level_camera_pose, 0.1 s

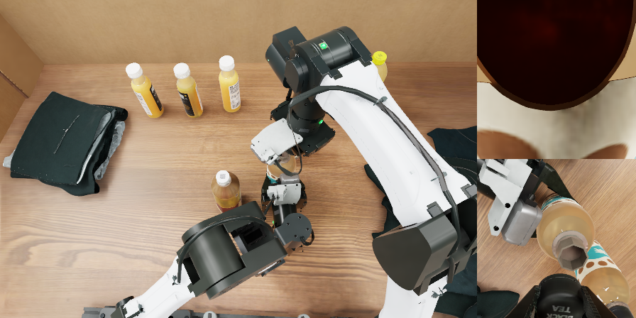R 81 525 288, -6 100 4, -59 -6 81, 29. L 63 683 302, -6 4 100, 100 0 5, 55. Camera 752, -5 89 45, 100 6 0
R520631322494600504441494581029 L516671326494504600600500505055

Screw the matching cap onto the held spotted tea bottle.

R517631323498600505422496562018 L516671325494504600600502506044
